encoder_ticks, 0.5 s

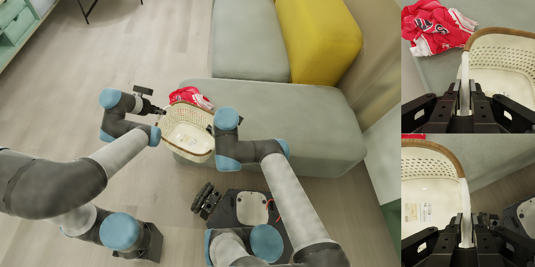R joints -173 -108 129 -130 -93 34, 388 -79 625, 32 -1 -95, -44 -89 -14, 11. L joints -190 -89 128 -162 -115 4, 516 190 618, 42 -50 -75, -44 -84 31, 10. Camera -110 -14 1433, 54 2 -84, 7 -100 3
81,820,3521,569,992,2435,11,-111,1031,3503,202,740,2089,10

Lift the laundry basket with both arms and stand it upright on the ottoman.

-252,863,3461,606,1118,2048,0,-356,1094,3419,138,935,1824,0
